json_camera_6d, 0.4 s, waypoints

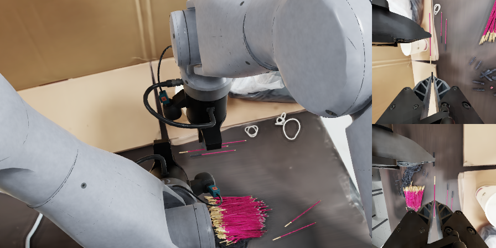R 39 40 801, 5 65 76, -15 -74 65, 1. L -46 64 795, -11 -34 93, 11 93 36, 4. Camera 845, 0 -41 -91
{"right": {"position": [0.039, 0.040, 0.801], "rotation": [-0.988, 0.140, -0.061, -0.146, -0.744, 0.652], "gripper": 0.001}, "left": {"position": [-0.046, 0.064, 0.795], "rotation": [0.987, -0.145, 0.064, 0.113, 0.928, 0.355], "gripper": 0.004}}

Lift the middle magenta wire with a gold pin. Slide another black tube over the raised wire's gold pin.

{"right": {"position": [0.039, 0.040, 0.801], "rotation": [-0.988, 0.140, -0.061, -0.146, -0.744, 0.652], "gripper": 0.000}, "left": {"position": [-0.034, 0.062, 0.795], "rotation": [0.988, -0.143, 0.065, 0.112, 0.930, 0.350], "gripper": 0.000}}
